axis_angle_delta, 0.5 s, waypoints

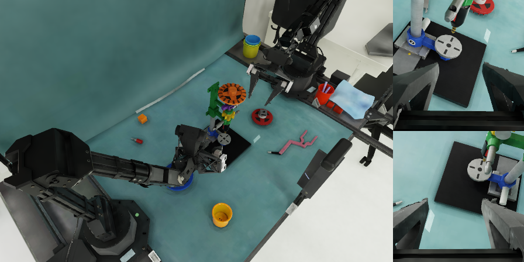R -33 -129 181, -14 74 -66, 96 27 10, 52. L -40 98 135, 18 -89 -43, -92 -30 24, 45. Camera -332 450 824, 43 -42 -80, -69 -72 0

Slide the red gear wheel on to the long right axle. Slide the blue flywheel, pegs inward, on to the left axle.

right position: 0.5 -5.0 -4.8; rotation: -0.87 -0.32 0.37 32.1; gripper: 5.3
left position: 3.3 7.8 -1.9; rotation: 0.89 0.34 -0.31 38.2; gripper: 4.6
